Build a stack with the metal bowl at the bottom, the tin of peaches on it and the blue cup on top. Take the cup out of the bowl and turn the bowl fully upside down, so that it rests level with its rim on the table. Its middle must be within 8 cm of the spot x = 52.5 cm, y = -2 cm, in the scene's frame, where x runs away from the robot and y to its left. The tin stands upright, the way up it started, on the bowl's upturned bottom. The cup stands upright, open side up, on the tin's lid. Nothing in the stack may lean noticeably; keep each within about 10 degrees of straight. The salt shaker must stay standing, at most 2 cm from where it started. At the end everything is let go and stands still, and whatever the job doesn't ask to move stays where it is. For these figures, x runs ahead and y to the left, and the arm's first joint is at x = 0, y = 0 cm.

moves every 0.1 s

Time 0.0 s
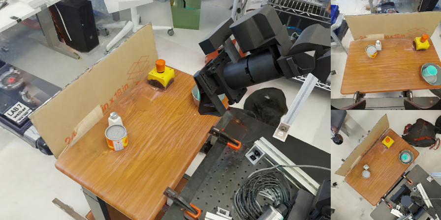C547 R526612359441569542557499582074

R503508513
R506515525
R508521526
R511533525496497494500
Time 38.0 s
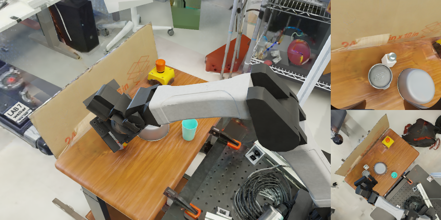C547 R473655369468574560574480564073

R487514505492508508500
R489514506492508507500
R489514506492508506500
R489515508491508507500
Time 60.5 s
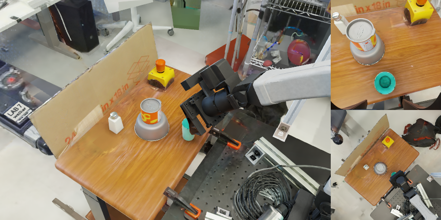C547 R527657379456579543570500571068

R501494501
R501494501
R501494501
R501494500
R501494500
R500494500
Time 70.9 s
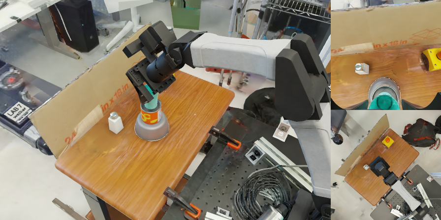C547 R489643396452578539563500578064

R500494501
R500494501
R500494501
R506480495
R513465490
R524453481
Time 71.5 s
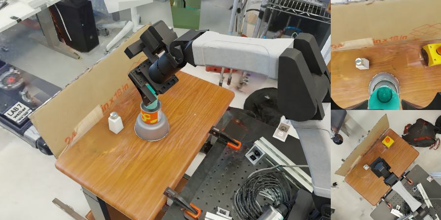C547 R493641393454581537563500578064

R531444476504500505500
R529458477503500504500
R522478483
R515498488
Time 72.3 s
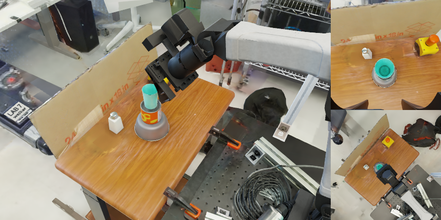C547 R504630384453579538563500578064

R507491495
R506493496
R504495497
R502496499
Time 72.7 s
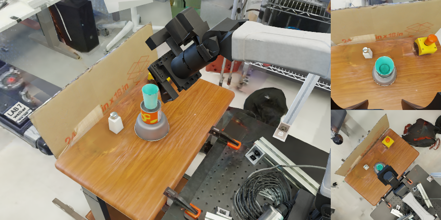C547 R505628383452579539563500578064

R502496499
R502496499
R502496499
R501496500
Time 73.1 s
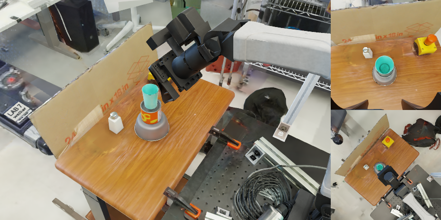C547 R506628383452578539563500578064

R500498500
hold
hold
hold
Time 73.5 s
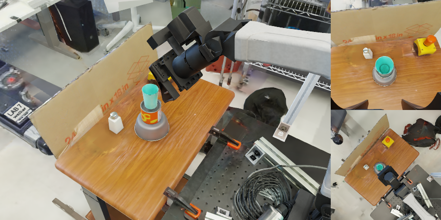C547 R506627383451578540563500578064

hold
hold
hold
hold
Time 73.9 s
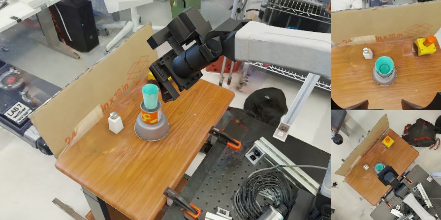C547 R506627383451578540563500578064

hold
hold
hold
hold
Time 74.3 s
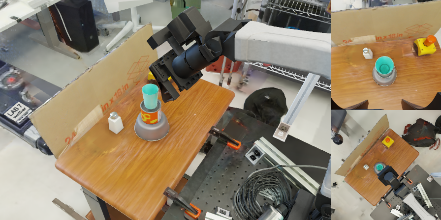C547 R506627383451578540563500578064

hold
hold
hold
hold
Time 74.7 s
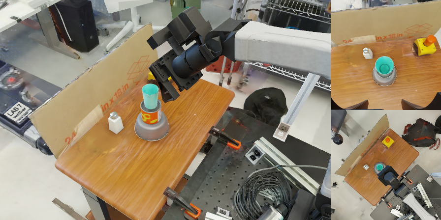C547 R506627383451578540563500578064

done
